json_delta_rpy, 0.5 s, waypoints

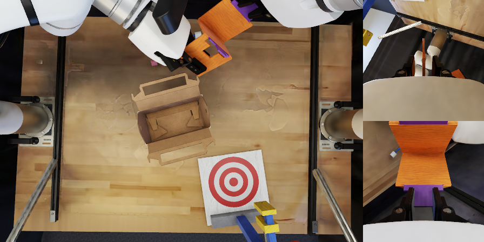R 213 -108 421, 25 44 -86, 43 75 50, 24. L 123 -19 345, -43 -75 -50, 88 -22 -43, 28. Camera -20 20 860, 3 0 -100, 2 -100 0

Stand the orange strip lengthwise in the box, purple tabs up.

{"right": {"position": {"x": -14.6, "y": 8.4, "z": -1.0}, "rotation": {"roll": -1.0, "pitch": 2.0, "yaw": -2.5}, "grip": 0.00}, "left": {"position": {"x": 46.1, "y": 83.0, "z": 50.2}, "rotation": {"roll": 1.1, "pitch": 0.0, "yaw": -0.1}, "grip": 0.34}}
